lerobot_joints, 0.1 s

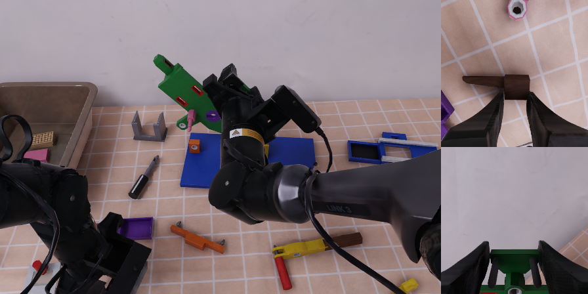R joints 49 126 -80 62 -60 8, 489 -8 184, 100 -1 -4, -4 -65 -76, 50. L joints -20 96 -43 -5 42 91, 234 198 22, -1 -2 -100, -95 32 1, 25. Camera 14 18 543, 68 2 -73, -1 -100 -3
{"right_j1.pos": 49.2, "right_j2.pos": 126.0, "right_j3.pos": -79.7, "right_j4.pos": 61.8, "right_j5.pos": -60.5, "right_j6.pos": 8.1, "right_grip.pos": 49, "left_j1.pos": -20.1, "left_j2.pos": 96.1, "left_j3.pos": -43.4, "left_j4.pos": -5.2, "left_j5.pos": 42.1, "left_j6.pos": 91.2, "left_grip.pos": 25}

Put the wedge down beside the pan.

{"right_j1.pos": 49.2, "right_j2.pos": 126.0, "right_j3.pos": -79.7, "right_j4.pos": 61.8, "right_j5.pos": -60.5, "right_j6.pos": 8.1, "right_grip.pos": 39, "left_j1.pos": -20.4, "left_j2.pos": 95.8, "left_j3.pos": -43.1, "left_j4.pos": -4.8, "left_j5.pos": 41.6, "left_j6.pos": 90.4, "left_grip.pos": 14}
